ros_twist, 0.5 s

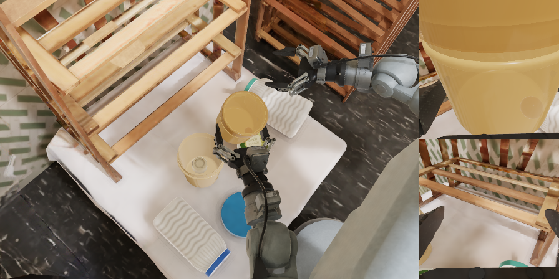R 414 -307 272, 88 40 -26, 41 -91 0, 100. L 380 -125 287, 78 -62 -7, -63 -77 -10, 96. Camera 179 222 1057, 26 -32 -91, -77 -63 0

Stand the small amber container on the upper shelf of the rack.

right_twist: {linear: {x: 0.000, y: 0.000, z: 0.000}, angular: {x: 0.00, y: 0.00, z: 0.00}}
right_gripper: {position: 0.100}
left_twist: {linear: {x: 0.082, y: 0.032, z: 0.077}, angular: {x: -0.13, y: 0.14, z: 0.26}}
left_gripper: {position: 0.056}
